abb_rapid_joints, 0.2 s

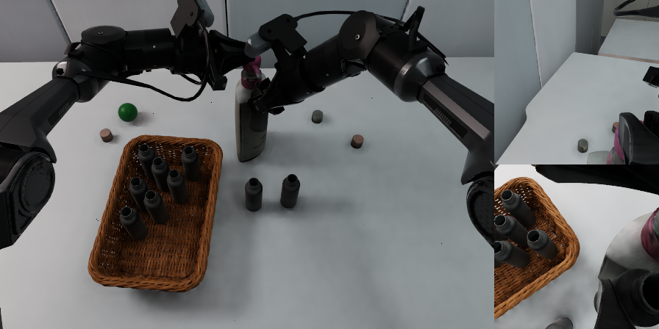R joints 22 120 -103 31 51 -40, 458 -15 201, 29 58 -76, 75 -63 -19, 30. L joints -13 128 -106 90 -57 -76, 504 8 259, 33 -90 -28, -94 -35 2, 9. Camera 3 2 696, 55 1 -84, 0 -100 -1
T_ROB_R: MoveAbsJ [22.3,120.3,-103.0,31.2,50.6,-39.8], vmax, fine, tool0;
T_ROB_R: g_MoveTo 30.3;
T_ROB_L: MoveAbsJ [-13.3,128.1,-106.1,89.8,-57.4,-76.2], vmax, fine, tool0;
T_ROB_L: g_MoveTo 8.7;

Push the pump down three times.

T_ROB_R: g_MoveTo 19.8;
T_ROB_L: MoveAbsJ [-13.3,131.5,-103.9,91.1,-56.6,-74.6], vmax, fine, tool0;
T_ROB_L: g_MoveTo 8.6;
